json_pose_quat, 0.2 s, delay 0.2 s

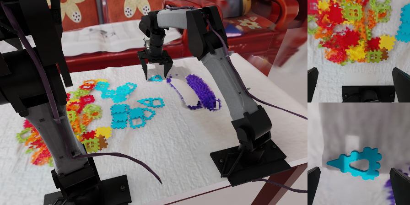R 470 -83 20, 16 5 -99, -1 -100 -5, 83. L 270 274 302, 46 -1 -89, -1 -100 1, 87. Camera -278 136 529, 73 -21 -65, -27 -96 0
{"right": {"position": [0.470, -0.083, 0.020], "rotation": [0.026, -0.996, 0.005, -0.080], "gripper": 0.083}, "left": {"position": [0.270, 0.274, 0.302], "rotation": [0.006, 0.971, -0.005, 0.238], "gripper": 0.087}}

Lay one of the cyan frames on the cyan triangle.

{"right": {"position": [0.455, -0.076, 0.052], "rotation": [0.028, -0.994, 0.008, -0.103], "gripper": 0.070}}
